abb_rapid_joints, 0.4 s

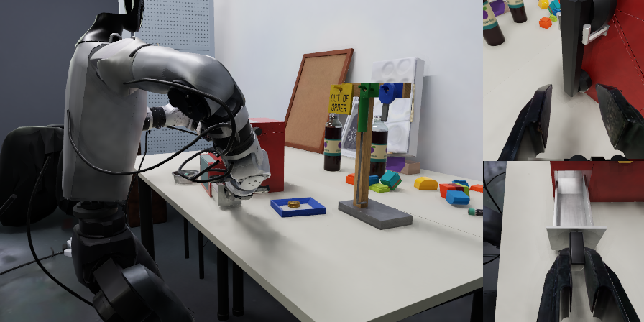R joints -47 -77 88 -5 50 -24 28, 215 -92 39, 14 85 -51, 98 -17 -1, 12. L joints -29 50 1 23 -26 13 -67, 349 206 106, 54 -76 -35, -81 -59 2, 41. Camera -95 -803 259, 42 89 -19, 91 -42 -1
T_ROB_R: MoveAbsJ [-47.4,-76.5,87.7,-5.0,49.7,-24.3,27.6], vmax, fine, tool0;
T_ROB_R: g_MoveTo 12.0;
T_ROB_L: MoveAbsJ [-29.1,50.3,1.0,22.9,-26.1,13.4,-67.4], vmax, fine, tool0;
T_ROB_L: g_MoveTo 40.9;

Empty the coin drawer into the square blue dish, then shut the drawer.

T_ROB_R: MoveAbsJ [-51.5,-70.8,87.6,-10.4,49.7,-14.4,20.6], vmax, fine, tool0;
T_ROB_R: g_MoveTo 0.0;
T_ROB_L: g_MoveTo 41.6;
